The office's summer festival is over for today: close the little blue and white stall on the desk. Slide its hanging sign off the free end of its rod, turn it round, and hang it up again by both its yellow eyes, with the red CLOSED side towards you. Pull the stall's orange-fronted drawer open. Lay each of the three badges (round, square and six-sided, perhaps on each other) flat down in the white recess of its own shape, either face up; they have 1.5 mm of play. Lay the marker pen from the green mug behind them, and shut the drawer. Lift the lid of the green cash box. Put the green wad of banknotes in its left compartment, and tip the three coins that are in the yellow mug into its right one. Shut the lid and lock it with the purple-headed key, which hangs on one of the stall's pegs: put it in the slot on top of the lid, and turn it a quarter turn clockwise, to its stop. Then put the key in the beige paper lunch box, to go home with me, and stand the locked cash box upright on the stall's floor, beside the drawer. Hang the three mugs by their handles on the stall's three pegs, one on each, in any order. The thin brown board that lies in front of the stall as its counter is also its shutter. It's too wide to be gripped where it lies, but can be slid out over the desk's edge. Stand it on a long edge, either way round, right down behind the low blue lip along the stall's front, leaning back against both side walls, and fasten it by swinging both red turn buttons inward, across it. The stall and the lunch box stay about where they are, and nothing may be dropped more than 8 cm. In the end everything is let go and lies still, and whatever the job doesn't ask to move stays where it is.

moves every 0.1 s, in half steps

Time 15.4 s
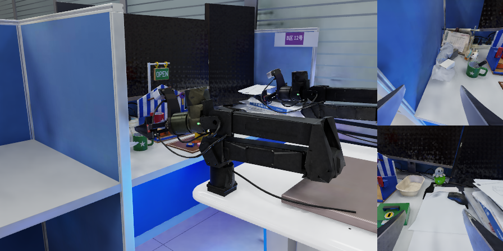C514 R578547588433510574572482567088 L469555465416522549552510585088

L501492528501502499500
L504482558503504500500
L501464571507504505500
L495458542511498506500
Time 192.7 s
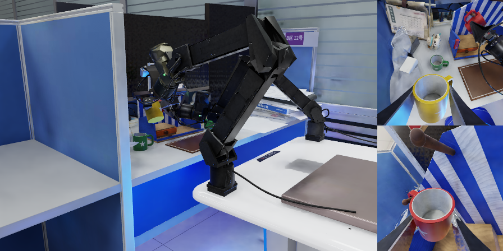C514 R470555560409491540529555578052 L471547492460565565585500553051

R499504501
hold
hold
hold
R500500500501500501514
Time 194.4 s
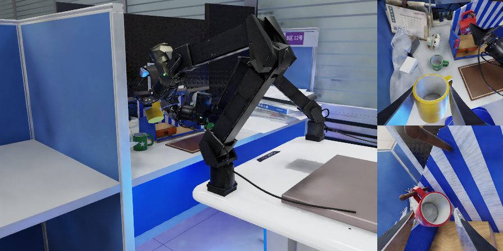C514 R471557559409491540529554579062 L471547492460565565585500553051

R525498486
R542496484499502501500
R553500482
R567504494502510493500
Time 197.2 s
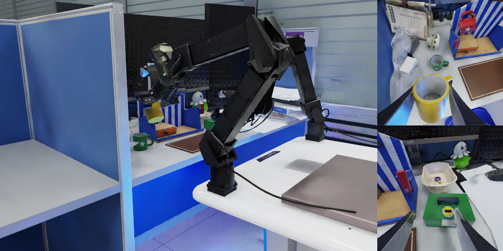C514 R531570578450524583586503551062 L471547492460565565585500553051

R523508514503508492500
R523506514503508492500
R521506511503508492500
R515504508502506493500
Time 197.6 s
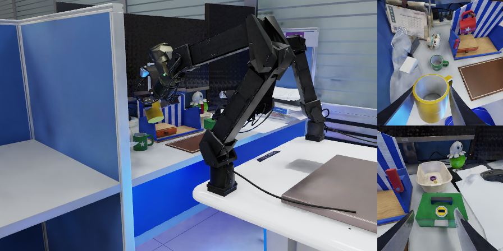C514 R533570579453525585587500549062 L471547492460565565585500553051

R512504505502506496500
R510502505
R510502505
R508504503
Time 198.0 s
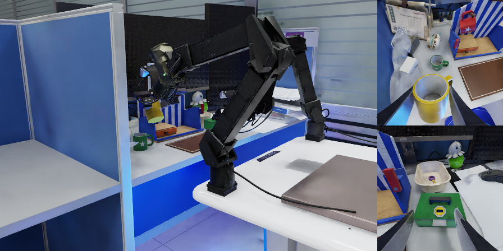C514 R533570580454524585588499548062 L471547492460565565585500553051

R507504502
R504502502
R504502502
hold
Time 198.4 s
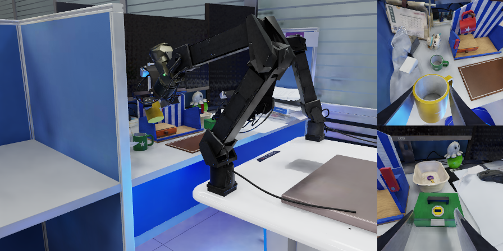C514 R534571580455525586588498547062 L471547492460565565585500553051

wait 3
R495504515
R490506528
R486506529
R482502522
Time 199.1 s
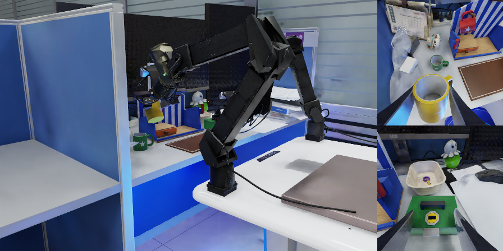C514 R534572585457525587589498545062 L471547492460565565585500553051

R485500510
R487500506
R487500509
R485502510
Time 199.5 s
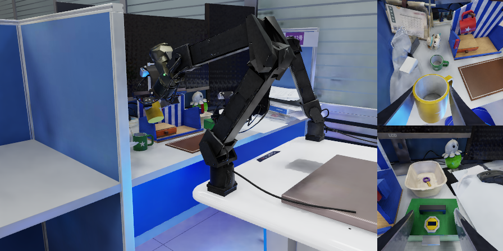C514 R532573587457525587589498545062 L471547492460565565585500553051

R485502510
R485502510
R485500508
R489498502
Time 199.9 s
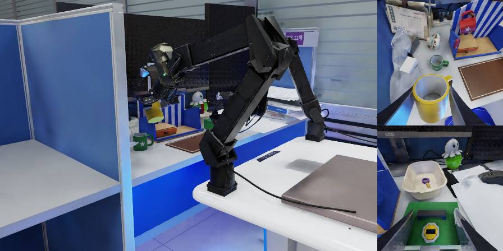C514 R531573589457525587589498545062 L471547492460565565585500553051

R492498500
R493498498
R493498498
R493498498
R494498500
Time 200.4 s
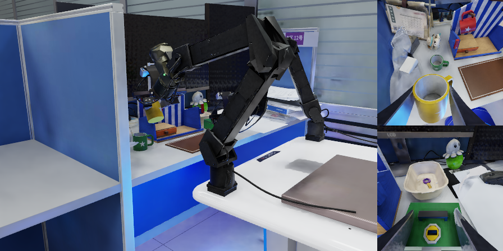C514 R531573589456525586589498546062 L471547492460565565585500553051

R496498498
hold
hold
R500500500500502500469
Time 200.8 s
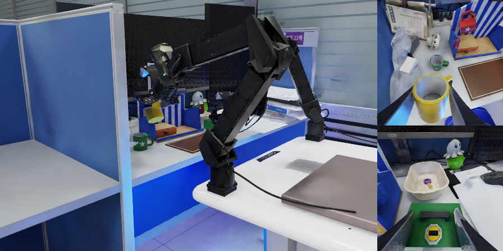C514 R530573589455525586588498547056 L471547492460565565585500553051

R500500500500502500469
R501502501500502500481
R501502501501502499488
R501502501501502499488
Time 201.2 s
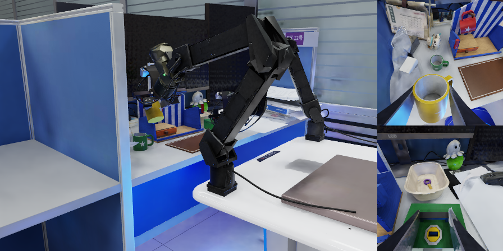C514 R530573589456524586589498546044 L471547492460565565585500553051

R503502500500500500488
hold
hold
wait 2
R503480497
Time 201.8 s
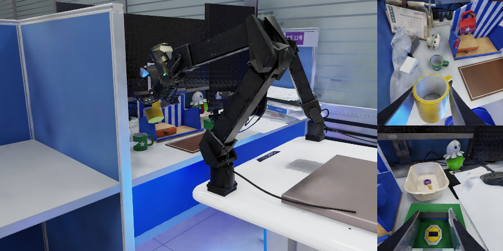C514 R530573589456524586589498546044 L471547492460565565585500553051

R503460497
R514460471
R522468446501498504490
R529478434
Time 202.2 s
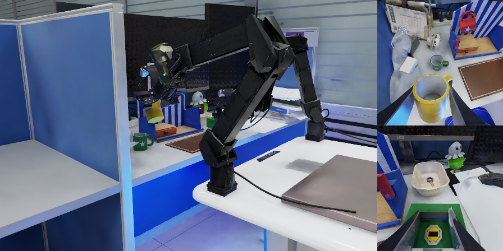C514 R534569582454527584587495549044 L471547492460565565585500553051

R511478437501500507490
R487478437501498507490
R473480433501496507490
R458478441500496508490
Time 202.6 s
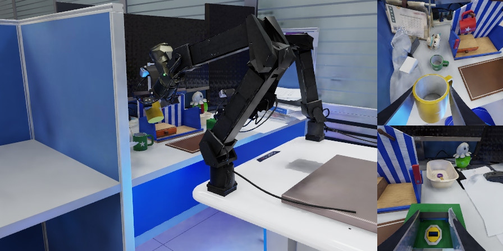C514 R531568569449527582584496554044 L471547492460565565585500553051

R449482449501498507490
R443482454501498507490
R463484471502500506490
R463482477502500506490
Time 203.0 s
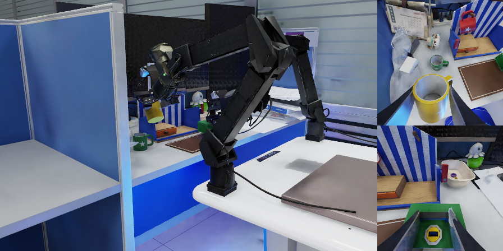C514 R523568561445527579581496558044 L471547492460565565585500553051

R459480478502500506490
R453478472501498507490
R460480476501498507490
R471484483
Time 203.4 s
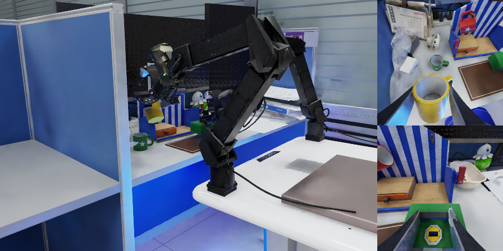C514 R515567556442526578580497560044 L471547492460565565585500553051

R476484497
R478484509501502504490
R479484513
R481484512
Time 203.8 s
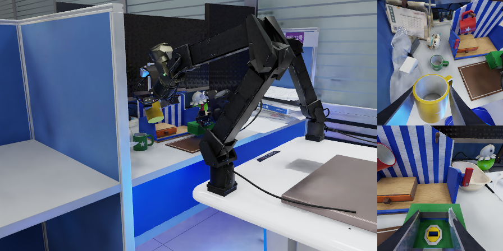C514 R512568557443526578580496560044 L471547492460565565585500553051

R481482509501500507490
R480480507500500508490
R480478510500500508490
R484480506500502508490
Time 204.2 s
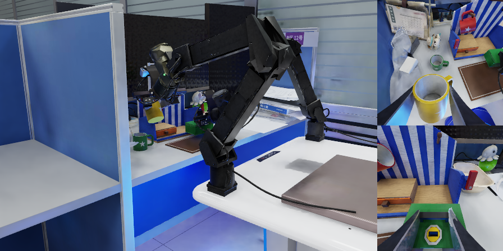C514 R510568559442526577579495561044 L471547492460565565585500553051

R489480502500502508490
R492480500500502508490
R493480501500502508490
R493480501500502508490
R493480501500502508490
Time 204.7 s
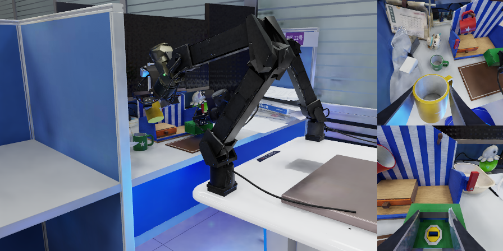C514 R509567559442526577579496561044 L471547492460565565585500553051

R496484501500502506490
R499488501
R499492501
R501494501
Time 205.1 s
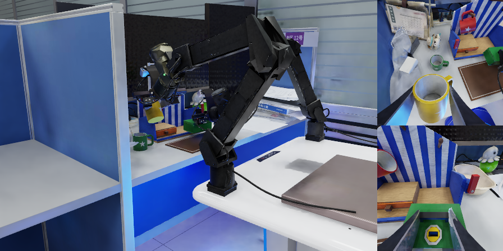C514 R508566559442525577580498561044 L471547492460565565585500553051

R501496501
hold
hold
hold
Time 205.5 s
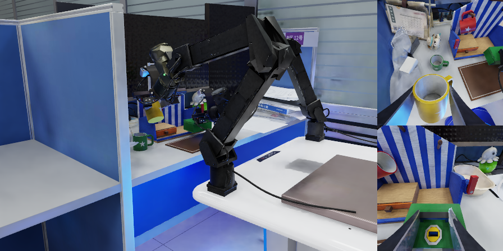C514 R508566559442524578580498560044 L471547492460565565585500553051

hold
R492500509
R483498517501498501490
R473500527
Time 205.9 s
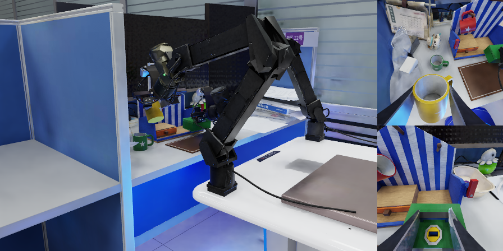C514 R507564561442524578580498560044 L471547492460565565585500553051

R466506528
R463506528
R463506528
R461506529
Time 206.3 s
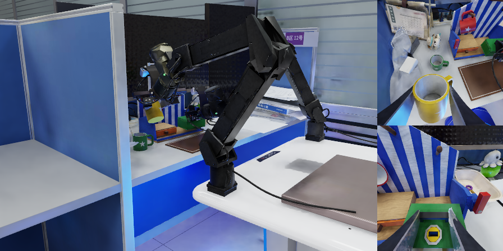C514 R501565568443524579581498559044 L471547492460565565585500553051

R461508529
R463508528
R464508526
R475510514
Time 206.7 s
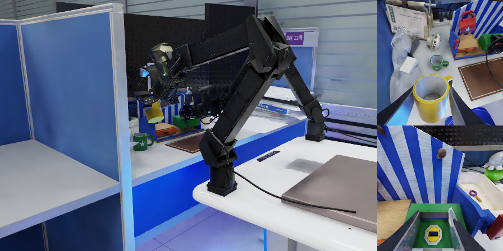C514 R496565574443524579581498559044 L471547492460565565585500553051

R478512511
R478514509
R478514509
R484516509
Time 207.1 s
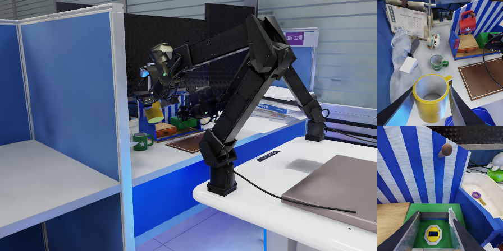C514 R493567576443524578580498559044 L471547492460565565585500553051

R486516505
R486516502
R487516498
R490518498
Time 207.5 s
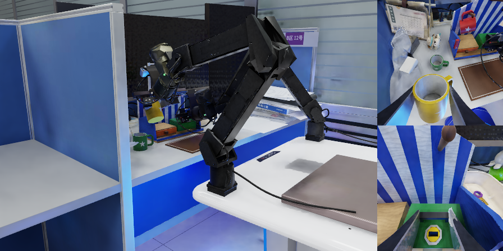C514 R492569577443524578580497559044 L471547492460565565585500553051

R492514497
R492508497
R492504497
R492504497
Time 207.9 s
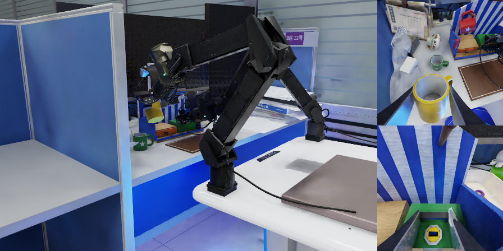C514 R492571577442524578580498560044 L471547492460565565585500553051

R495502497
R497500497
hold
hold
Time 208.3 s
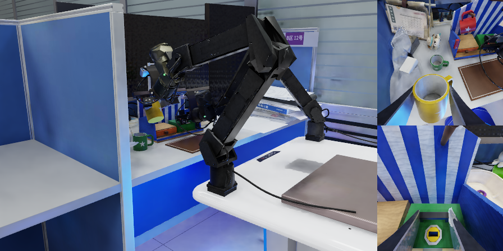C514 R491571577441524577579498561044 L471547492460565565585500553051

hold
R500502500500500500514 L511500528510498494490
R500502500500500500513 L522500558522496489490
R500502500500500500510 L523500562526496487490
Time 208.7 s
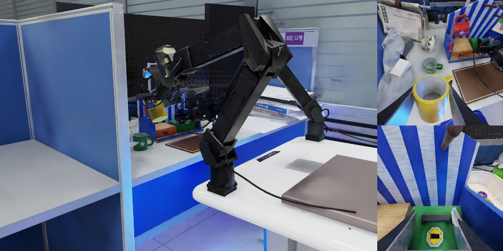C514 R491570577441523577579500561055 L474548498463562569585493552051

R504510499 L519496563529492488490
R504510499 L519494569531492486490
R504510499 L517494565528492486490
R515504487 L517492565531492486490
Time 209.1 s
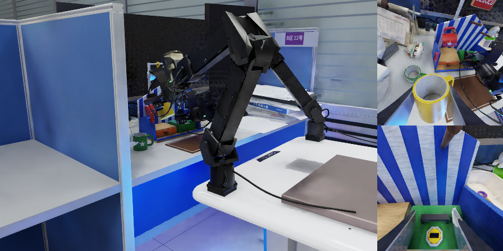C514 R491570577441524577579499561055 L478548510466553577582477552051

R526498475 L520494568532492485490
R526488472 L519494563529492488490
R527478470 L517490565531492486490
R533480471 L519490569533490486490
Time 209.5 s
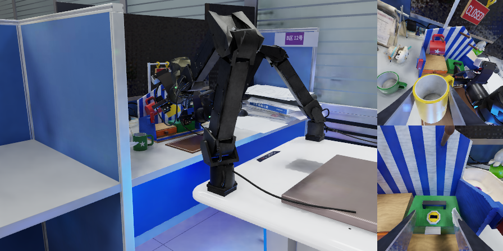C514 R497569571441524577579497561055 L483549523467543584577461550051

R530482473 L518492562529492488490
R548484484499494499500 L518488559529492488490
R566484493498486494500 L518488562532492488490
R568480493496480496500 L520486565532492488490
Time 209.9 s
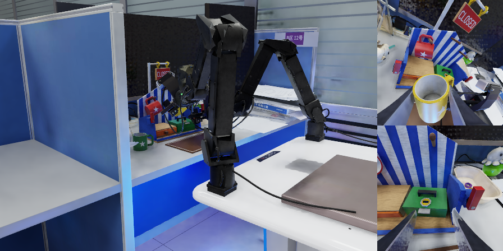C514 R507567568438527574576495565055 L488551535468532589572447545051

R564476502497476497500 L519482566533492486490
R564478512498472494500 L519480566533492486490
R561478515498472494500 L518484562533492486490
R558478518496470493500 L520484565533492486490
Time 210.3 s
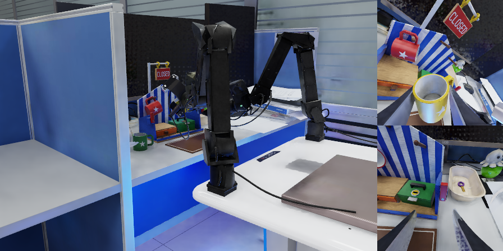C514 R521563571429531563565494576055 L492550548467519592565434537051

R558480520498468491500 L520484568535492485490
R554486522499470490500 L519484561531494486490
R553488520499468487500 L518486559531494486490
R557488525498466486500 L519488563532494485490
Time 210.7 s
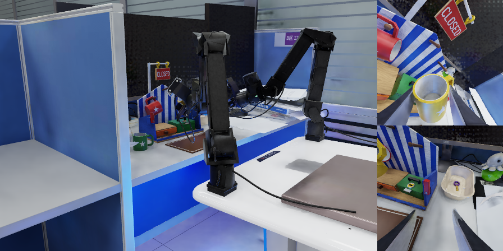C514 R532559577421536550551493586055 L496550560464506593558423527051

R553490520498468489500 L518490559531494486490
R553492517498468486500 L499494547520494490490
R557492519498466486500 L481498539513496494490
R554492519498468486500 L475502533509498498490
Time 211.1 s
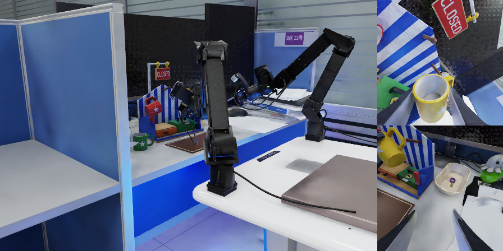C514 R544556583417543536535491593056 L496551570462498592553417520051

R553490517497466487500 L485502519
R557486519497464487500 L497496505
R553488514498466489500 L504490502
R554488513497464487500 L503492500
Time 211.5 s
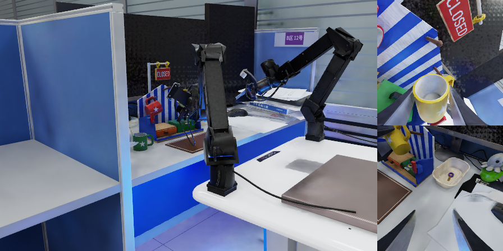C514 R553554589416549523521491597056 L494551571461497592553417519051

R558486518497464487500 L503492500
R554488513496466490500 L503492500
R555490510494464490500 L503494500
R556488512494464490500 L501494501
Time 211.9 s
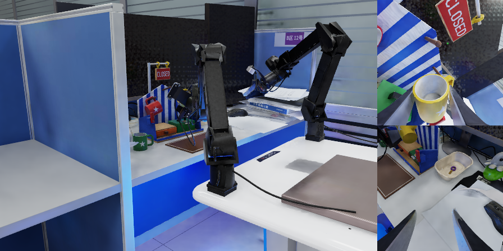C514 R565550596418557505500492600056 L494551571462496592553417518051

R553486509493468493500 L501496501
R531490496496478498500
R524488494496480501500
R523486501496482501500
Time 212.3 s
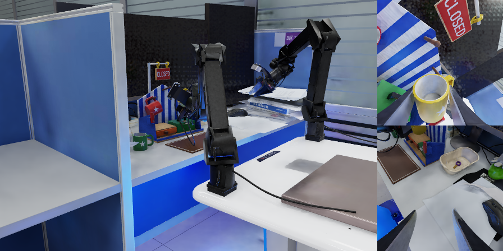C514 R573549599421561493487494599056 L495551572462496592553417518051

R524486503494484500500
R518488500496488501500
R514490498496490501500
R513492499496492501500
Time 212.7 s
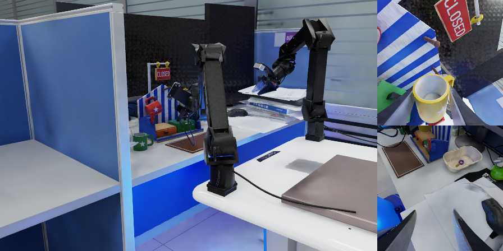C514 R577548601423562487480494598056 L495551572462496592553417518051

R513492499494492500500
R513492499494494500500
R513492499494494500500
R509492498494496502500
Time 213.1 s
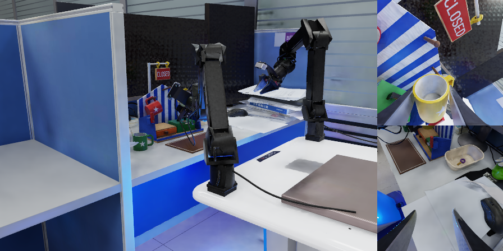C514 R579547602424564484475495597056 L495551572462496592553417518051

R503494495494498502500
R499494493
R498494494
R498494494
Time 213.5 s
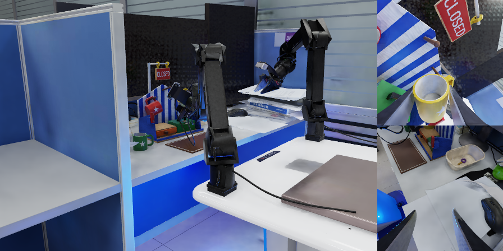C514 R580547602425563483475495597056 L495551572462496592553417518051

R499494496
R497496497
R497496500
R497496500
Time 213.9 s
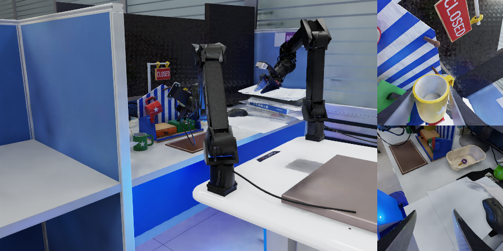C514 R579546602424563482475497597056 L495551572462496592553417518051

hold
hold
hold
hold
L495504507500500497490
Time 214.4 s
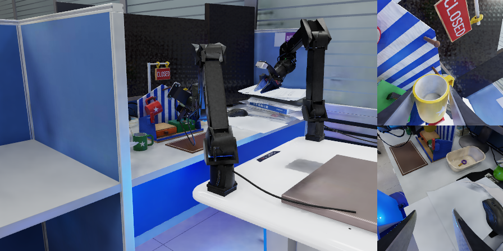C514 R579546602424562482475497597056 L495551572462496592553417518051

L491506514499498496490
L485514519
L479524519
L484522512
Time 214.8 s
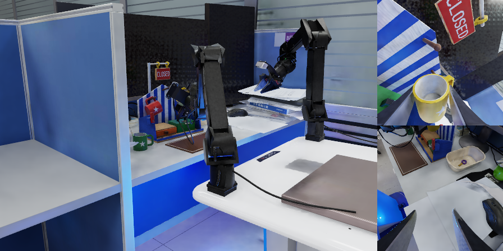C514 R579546602424562482475497597056 L492551575461496592551416518051

L488520511
L489516512
L488518513
L490514509
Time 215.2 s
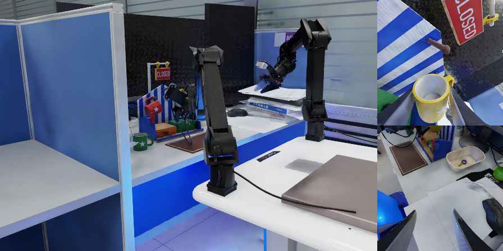C514 R579546602424562482475497597056 L491552577461496592551416518051

L495516507
L500522506
L501522504
L501516501
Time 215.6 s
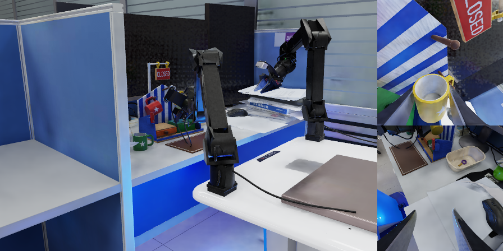C514 R579546602424562482475497597056 L491555578461497592551416519051

L500508500
L500506500
L499508501
L499508501
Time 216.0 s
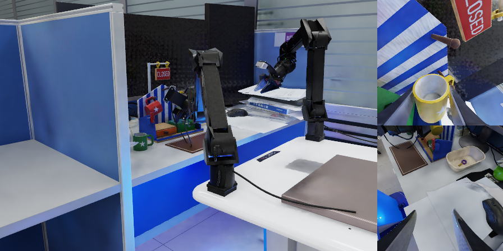C514 R579546602424562482475497597056 L491555578461497592551416518051

L499506499
hold
hold
L499502499500500500514
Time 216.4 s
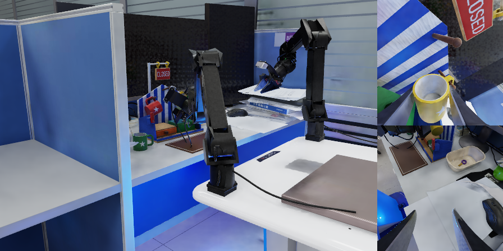C514 R579546602424562482475497597056 L491555578461497592551416518052

L499502499500500500511
L499502499500500500508
L500504500
hold
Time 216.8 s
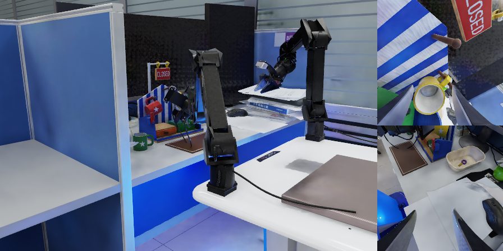C514 R579546602424562482475497597056 L491555578461496592551416518061

hold
hold
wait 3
L502502493
L506502486
